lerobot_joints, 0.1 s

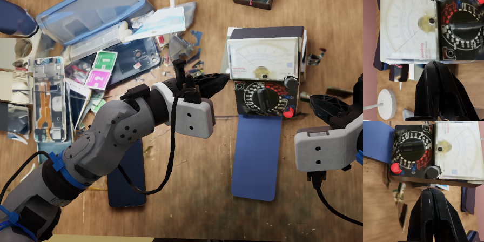R joints -11 -60 19 2 -3 -25 32, 288 -161 96, 54 65 -54, 71 -1 70, 0. L joints -42 37 -48 -9 15 23 -34, 323 -26 92, 48 -68 -55, -73 4 -69, 0. Camera 153 -194 712, 16 34 -93, 6 -94 -33
{"right_j1.pos": -11.4, "right_j2.pos": -60.1, "right_j3.pos": 19.1, "right_j4.pos": 1.6, "right_j5.pos": -3.4, "right_j6.pos": -24.9, "right_j7.pos": 31.5, "right_grip.pos": 0, "left_j1.pos": -42.3, "left_j2.pos": 37.3, "left_j3.pos": -48.1, "left_j4.pos": -9.5, "left_j5.pos": 14.9, "left_j6.pos": 22.6, "left_j7.pos": -33.6, "left_grip.pos": 0}

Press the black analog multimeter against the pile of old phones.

{"right_j1.pos": 3.9, "right_j2.pos": -74.9, "right_j3.pos": 9.3, "right_j4.pos": -9.0, "right_j5.pos": 11.0, "right_j6.pos": -24.0, "right_j7.pos": 35.3, "right_grip.pos": 50, "left_j1.pos": -41.0, "left_j2.pos": 36.5, "left_j3.pos": -49.6, "left_j4.pos": -13.8, "left_j5.pos": 14.8, "left_j6.pos": 30.6, "left_j7.pos": -36.6, "left_grip.pos": 0}
